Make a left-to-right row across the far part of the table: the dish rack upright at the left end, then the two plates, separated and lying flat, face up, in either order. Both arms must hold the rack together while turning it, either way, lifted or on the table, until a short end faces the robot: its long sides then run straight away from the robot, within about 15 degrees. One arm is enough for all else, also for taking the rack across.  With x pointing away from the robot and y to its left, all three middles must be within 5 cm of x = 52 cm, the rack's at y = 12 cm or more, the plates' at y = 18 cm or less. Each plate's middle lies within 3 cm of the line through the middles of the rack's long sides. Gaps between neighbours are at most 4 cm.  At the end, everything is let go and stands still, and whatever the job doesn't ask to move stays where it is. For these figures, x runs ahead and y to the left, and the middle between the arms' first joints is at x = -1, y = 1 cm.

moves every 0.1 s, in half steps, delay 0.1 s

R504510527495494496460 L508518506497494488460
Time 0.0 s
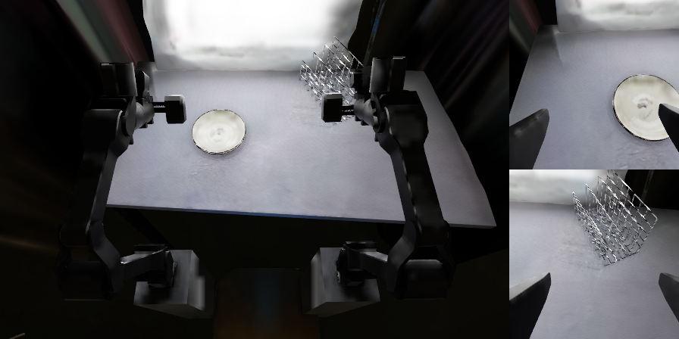C561 R559643378500565576600498501086 L436645379500565576600501499086

R508520555491486493460 L516536512493488477460
R515536581487480490460 L522556517489482463460
R522542591487476490473 L525564517486480456475
R528554594486476492495 L527570514484476456500
R529558589488476493500 L528570512481476457500
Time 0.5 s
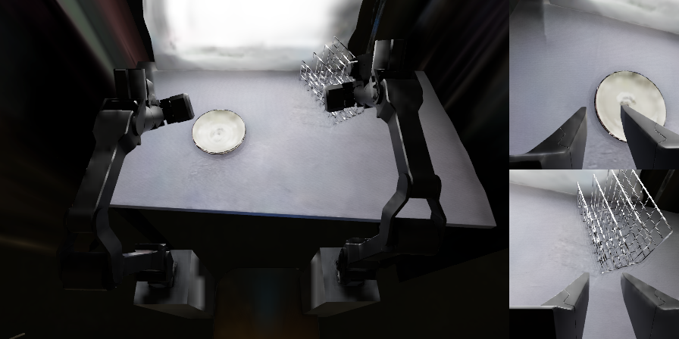C561 R563653397493573568598492519021 L441658382508571570595473516026

R534566583489476494500 L528568510482474458500
R536568580492476497500 L526568506482474458500
R538568568494480498500 L527570501480474458500
R537568560494480498500 L526568500478472460500
R528558545496484499500 L528568494477470461500
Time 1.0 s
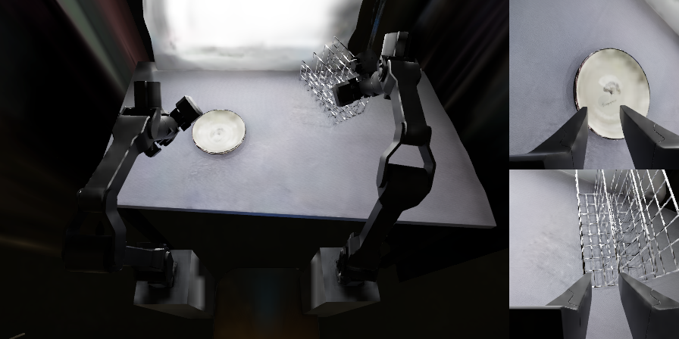C561 R571669413483578561593493536021 L447674383517578561576451542025

R523546536498488499500 L529566492476470463500
R513522518 L526562490476470466500
R505506507 L523558490479472468500
L519546489482478475500
L513538490485482480500
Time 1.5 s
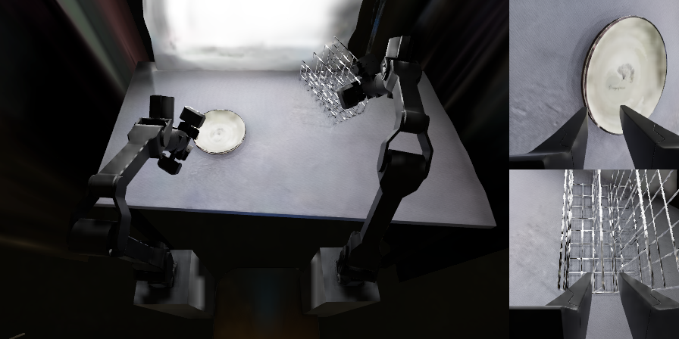C561 R575677419479579558590493542021 L453690380525583549544445571025

L507518495493490489500
L502508497
hold
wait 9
R497520513 L506526512
R494540523 L512554520
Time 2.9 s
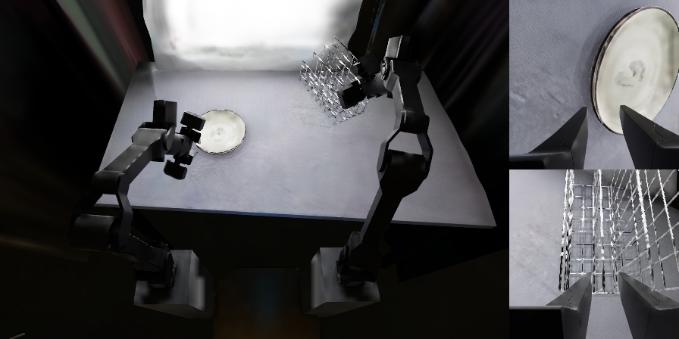C561 R575678420479578559590493542021 L454694380527583548538445574025

R491554534 L517568527
R489560537499498502500 L518564532
R489548533 L513546526
R493532525 L509532517
R496514512500500500478 L504514508499500502476
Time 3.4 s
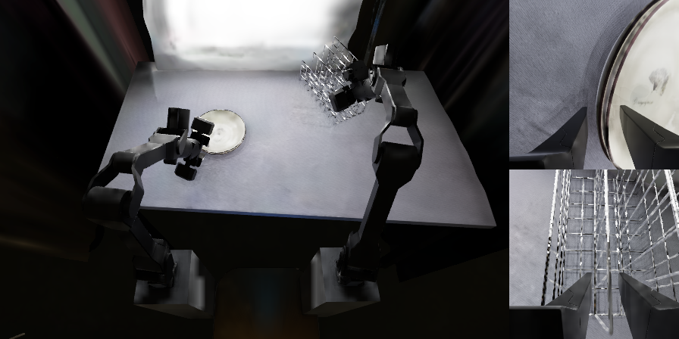C561 R572690427478578558590494544021 L458706385527583548539445574025

R500504503501500498478 L500504503500500500476
R503500500500500500491 L498502499500500500488
L500504497500500500489
L498502499499500502489
L500502497499500502489
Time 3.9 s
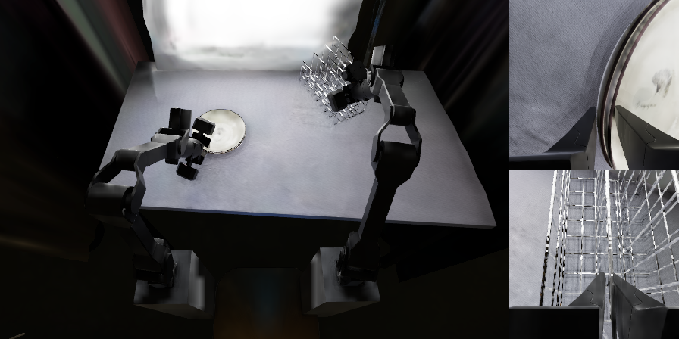C561 R572691428477578558590494544001 L458707386527583548539445574012

R500484500 L500478500513500493490
R500468500 L500456500527500486490
R502460501 L500450500530500485490
R502460501 L502452504527500486491
R502474501 L502470504515500491491
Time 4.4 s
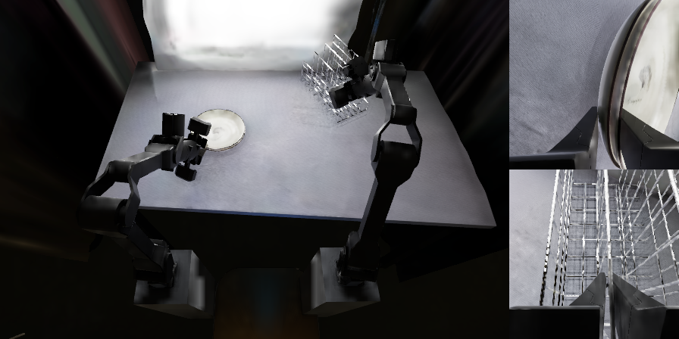C561 R572686428478579557590494543001 L458702385533573560533432565010

R502486501 L501482506508500496491
R499494502 L501488506
R499494502 L503492502
R499494502 L503490505
R500496500 L502488504
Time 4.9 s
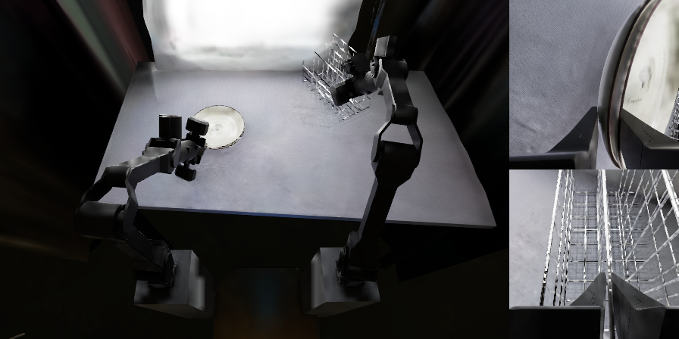C561 R572684428478579557590494543001 L458700386534571562532430564010

L502492504
L500496503
hold
hold
hold
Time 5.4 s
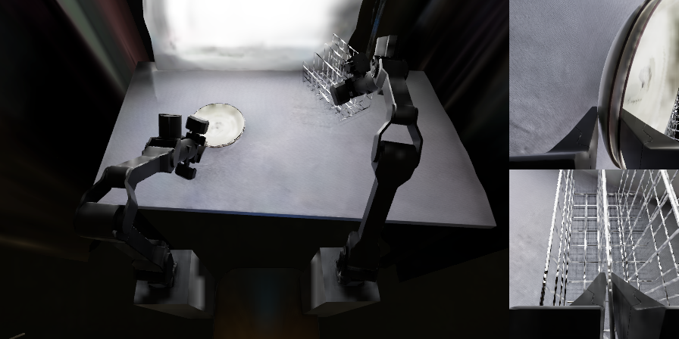C561 R572684428478579557590494543001 L458699386534570563532429563010

hold
R502498491 L523500519500490500491
R505498481 L547496537500480500491
R507498475 L562510547497478500491
R507500472 L560522550495480503491
R501500473 L545536536492490504491
R498498473 L528538522493496502491
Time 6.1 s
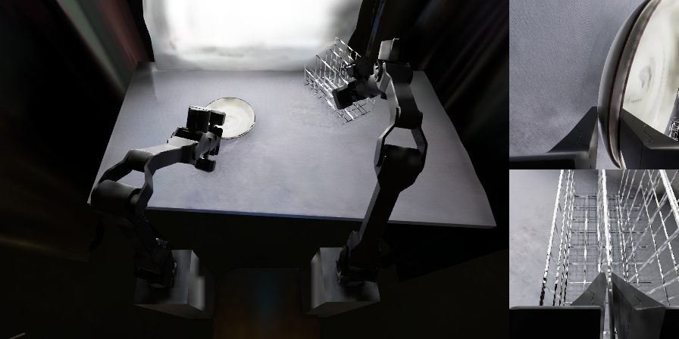C561 R573683423478579558590494543001 L470702395523572565525431568010

R493498474 L508526509
R491496473 L503508502
R489498476 L500506497
R487498477 L498506499
R491500485 L500506497
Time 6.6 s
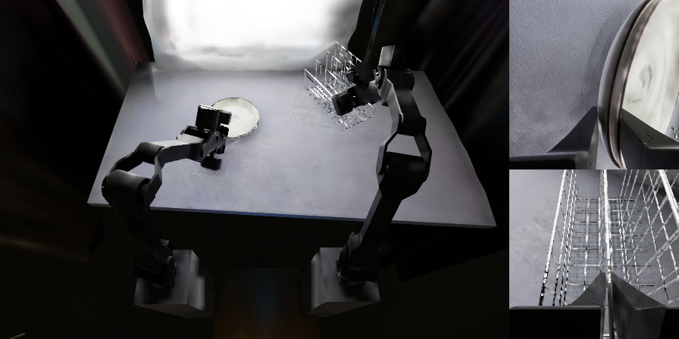C561 R572682416478578558590494543001 L472705398523573564525432569010

R497500495 L498506499
L500506497
L500504497
hold
L500504497
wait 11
R483500486 L502498501500500500516
R465500470 L502498501500500500516
R445500454 L494482485500500500515
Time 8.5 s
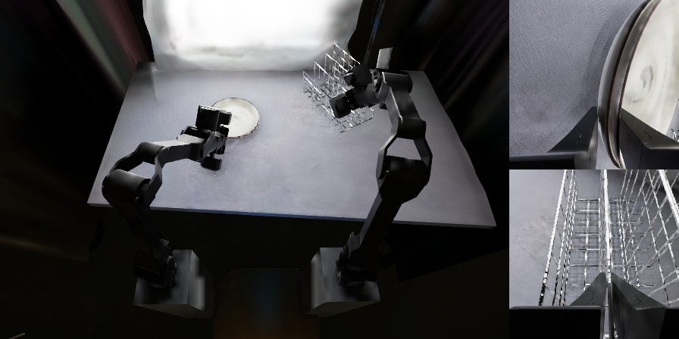C561 R569682413478578558590493543001 L472706397522574564525432569019

R435498443 L490462471
R431498440 L491446457500502503500
R429498441 L493442451
R431500442 L523448467497510513500
R432500441 L552460483496518525500
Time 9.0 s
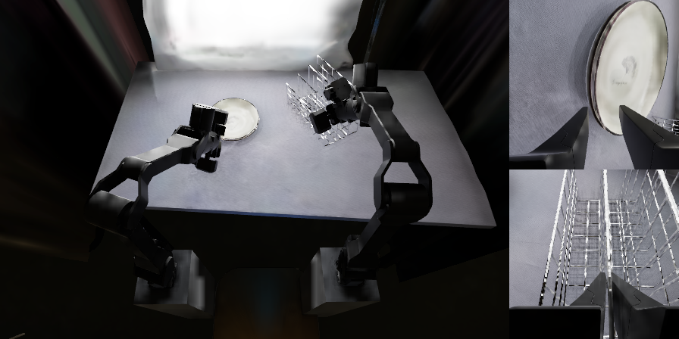C561 R553681399478579558590493544000 L471695390522574564527433569024

R432500441 L571464495493522531500
R436500439 L570470499493522531500
R450502437 L571474500495522529500
R464504436 L571478500496524530500
R489512440 L572480499496524530500
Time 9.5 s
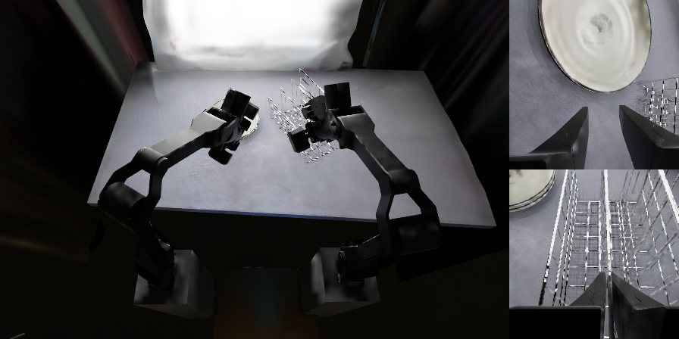C561 R538681384479579558590492544000 L488687389515581557555446563024

R506518444 L570484499493522531500
R515530456 L570486499493522531500
R515536466 L570486499493522531500
R512538472 L570488499493522531500
R511538473 L570488499495522529500
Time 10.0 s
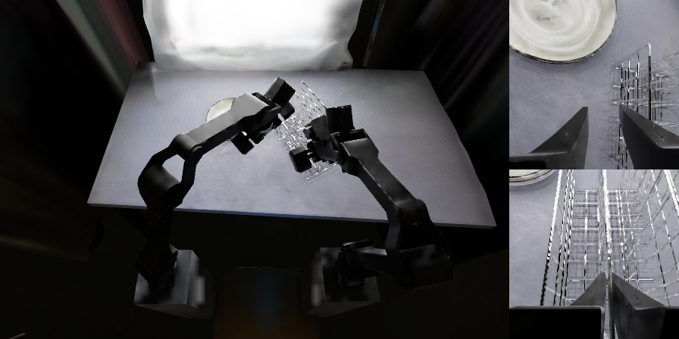C561 R540686373479578559590492543000 L506683389504586551579467551024

R507522485 L562492499496520525500
R502510494 L551494500497516523500
L526496500497508513500
L508498499
hold
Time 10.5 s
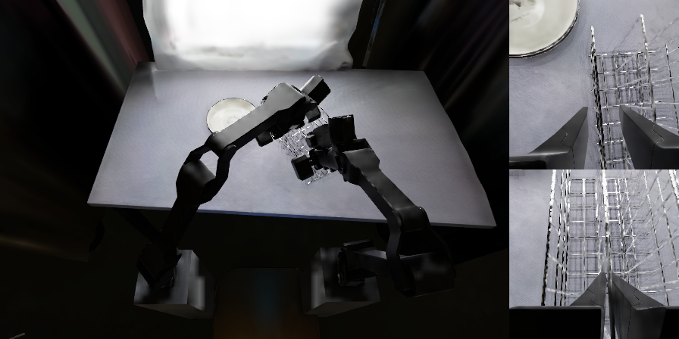C561 R541690370479578559590492543000 L518682388495588548590483540024

hold
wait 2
L499520507501496498500
L496540517500494497500
L496556525500494497500
L493556528500492497500
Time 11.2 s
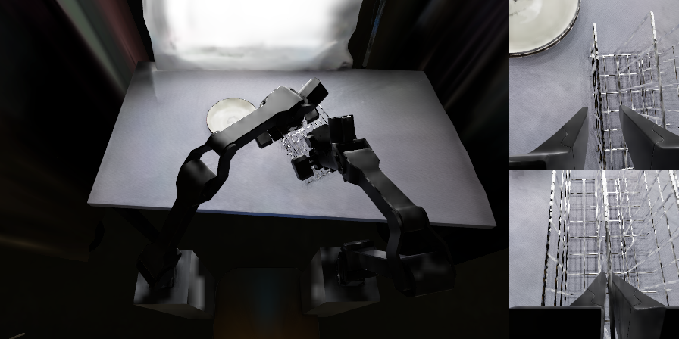C561 R541690370479578559590492543000 L518687391495588548589482543024

L495546522
L496534517
L498518509500500500476
L499506504500500500476
L500502500500500500489
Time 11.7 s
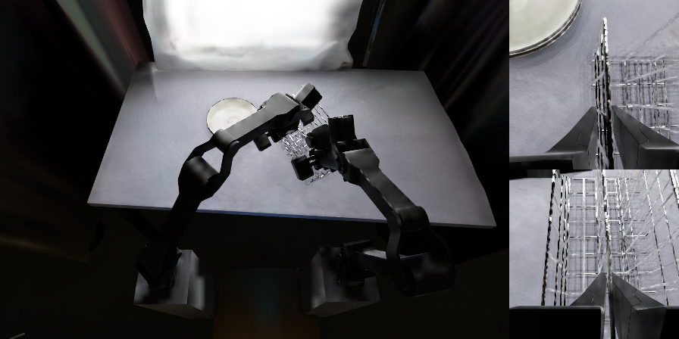C561 R541690370479578558590492543000 L517695395495588548587481545003

hold
hold
hold
R502486491500510500499 L510486497500510500498
R505474481498518499499 L519476495499518502498
R507474469500530500499 L533476493500528500498
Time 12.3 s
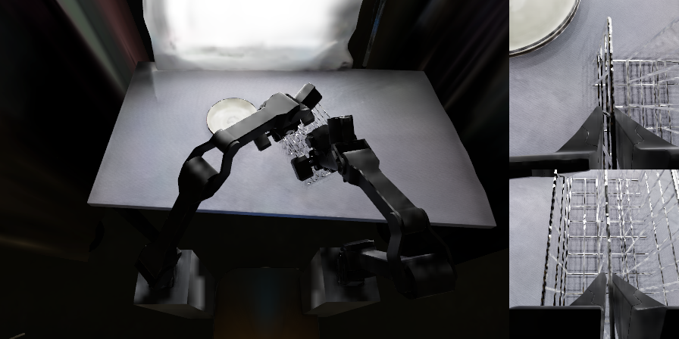C561 R541689368481579559591492540000 L518695394496588547589481542003

R506482464503538500499 L545482492501536498498
R507494459501542498499 L550494489500542500498
R507496462502542501499 L554496487500542500498
R507498469502534501499 L547496486501534498498
R507496478502528501499 L539498490501528498498
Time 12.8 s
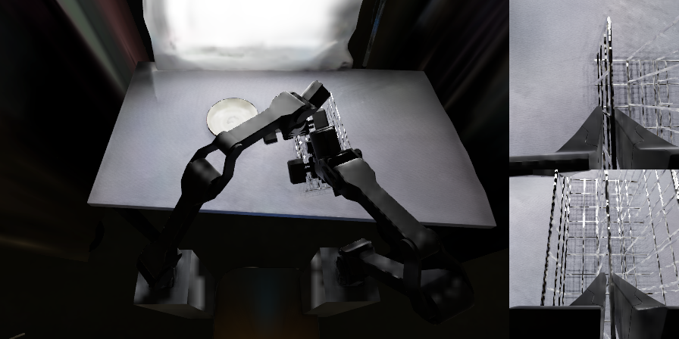C561 R543686359503579561599489509000 L529692391512589544598481512003

R503498490500516500499 L519498495500514500498
R500496497502506501499 L507498498
hold
R500496503
R499496502
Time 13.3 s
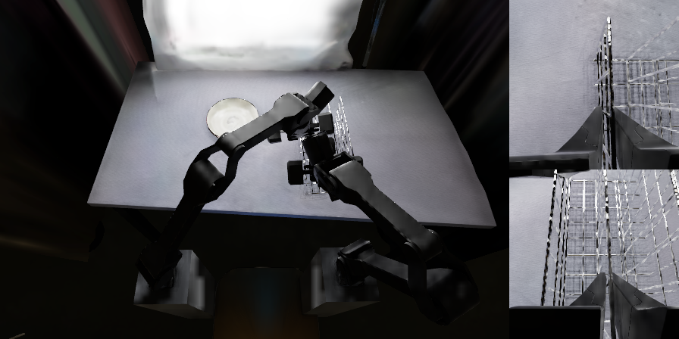C561 R544686357509579561599489500000 L533692389517589542598480503003

R499496502 L499496504
hold
hold
hold
hold
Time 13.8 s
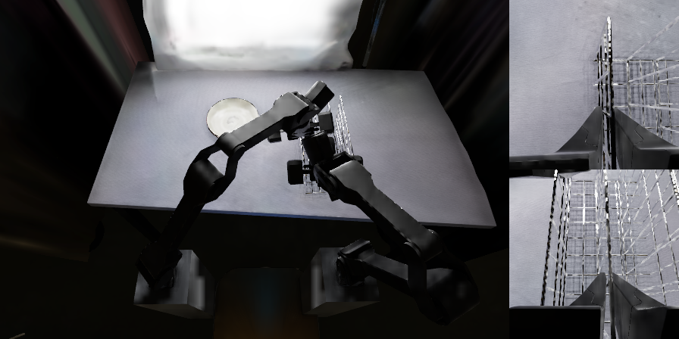C561 R544686357509578561599489500000 L533692390517589542598480503003

R500500500500500500522
R500498500500500500522
R500500500500500500518
hold
L501496498
L501496498
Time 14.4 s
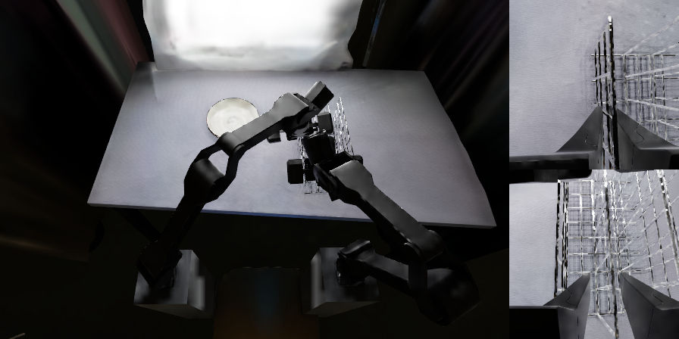C561 R544685357509578562599489500023 L532693390515589543598481503003

hold
R500480472498490499500
R501454442500480500500
R499440440500474500500
R499440453500474500500
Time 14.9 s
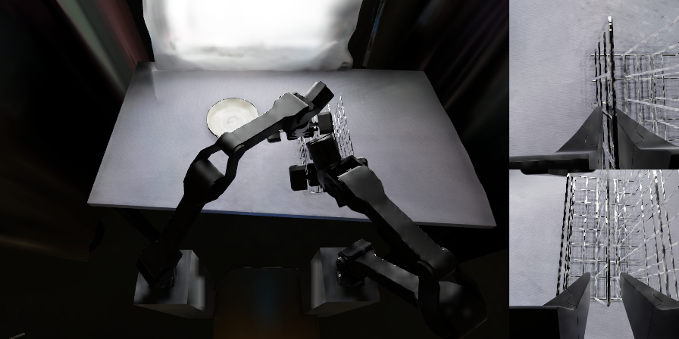C561 R544678349502579562599489511023 L532693390516589543598481503003

R501428473498492506500
R502420484494510511500
R502426491492520514489 L469496488502502501498
R502438494490520515489 L437490476
R498460503490518515500 L413490464500500503498
